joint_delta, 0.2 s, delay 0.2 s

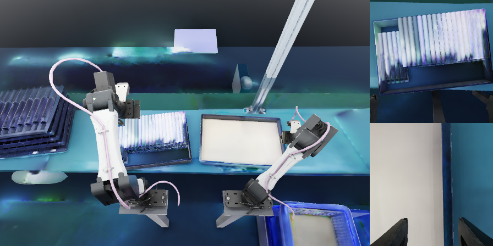R joints -47 130 70 -13 -24 -38, 343 -499 111, 48 8 -88, -7 -99 -12, 41. L joints 14 74 91 -80 6 11, 270 278 476, 47 0 -88, 3 -100 1, 90. Camera -185 26 1155, 51 2 -86, 2 -100 -2

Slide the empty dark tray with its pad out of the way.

R495515519489482490499
